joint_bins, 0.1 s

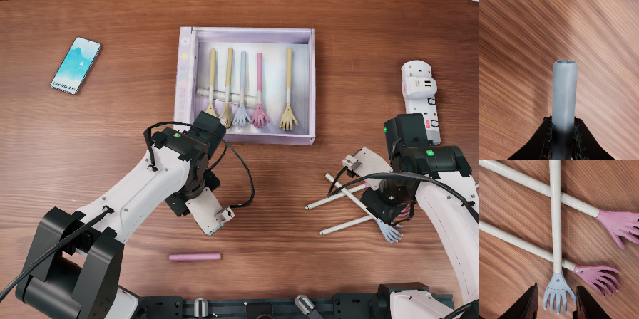R joints 3 76 50 -63 -1 -42, 206 -239 90, 0 1 -100, 69 -72 -1, 23. L joints -29 96 58 -58 1 114, 222 127 53, -10 1 -100, -61 79 7, 11. Camera 40 30 906, 30 0 -95, -2 -100 -1

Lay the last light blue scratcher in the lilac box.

128 128 128 128 128 128 67 128 128 127 130 128 128 0
